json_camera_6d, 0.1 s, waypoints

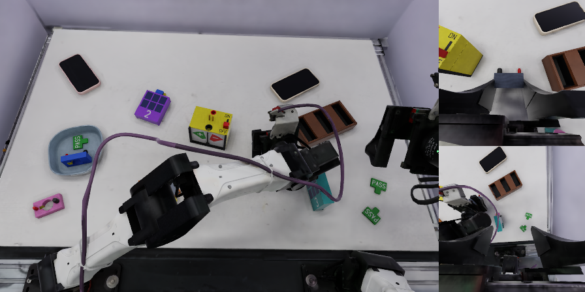R 326 5 509, 3 -31 95, 100 8 -1, 95. L 125 -5 749, -18 -54 82, 98 -14 12, 62. Camera 698, 3 -44 -90
{"right": {"position": [0.326, 0.005, 0.509], "rotation": [0.070, -0.948, -0.310, 0.997, 0.076, -0.008], "gripper": 0.095}, "left": {"position": [0.125, -0.005, 0.749], "rotation": [-0.052, -0.828, -0.559, 0.982, -0.143, 0.120], "gripper": 0.062}}

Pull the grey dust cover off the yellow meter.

{"right": {"position": [0.326, 0.005, 0.509], "rotation": [0.073, -0.947, -0.311, 0.997, 0.081, -0.011], "gripper": 0.095}, "left": {"position": [0.123, 0.000, 0.757], "rotation": [-0.056, -0.831, -0.553, 0.983, -0.144, 0.117], "gripper": 0.020}}
